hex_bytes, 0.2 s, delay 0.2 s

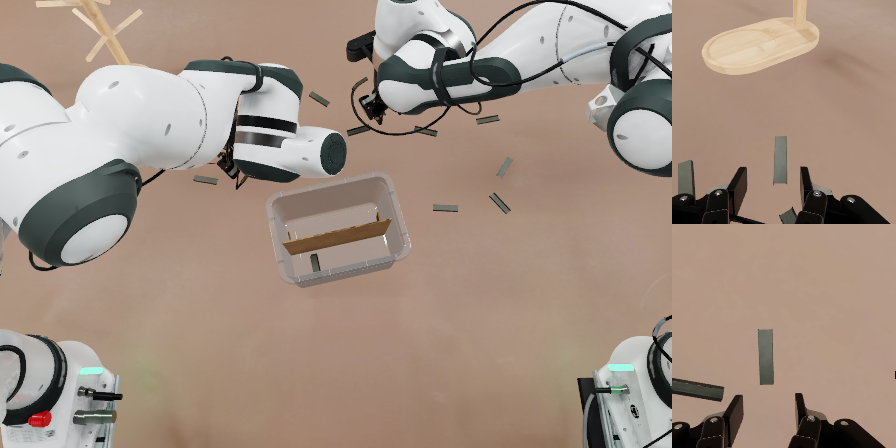R 100 1009 640, 1 100 -1, 88 -1 48, 47. L -241 1012 563, -64 65 41, 55 1 84, 48. Camera 1037, -1 93 36, 100 1 0

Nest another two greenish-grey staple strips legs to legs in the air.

8048027FC80080080074E7FB8017FC800800800759
